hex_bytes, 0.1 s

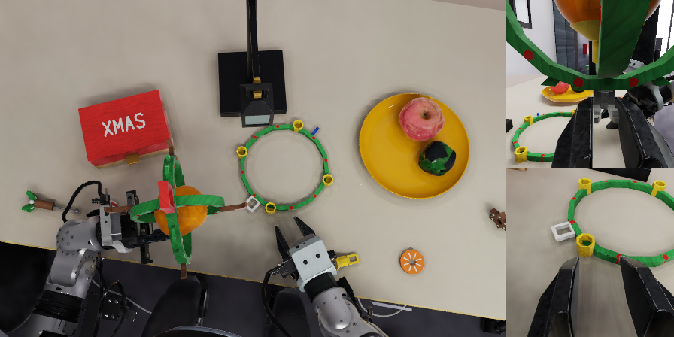R 59 790 94, -40 36 84, 90 -4 44, 30. L -101 694 94, 96 -26 14, 14 0 -99, 16. Camera 828, 0 97 24, 100 0 0

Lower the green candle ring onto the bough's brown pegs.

8008008008057F8800A21800800800800800800FFF
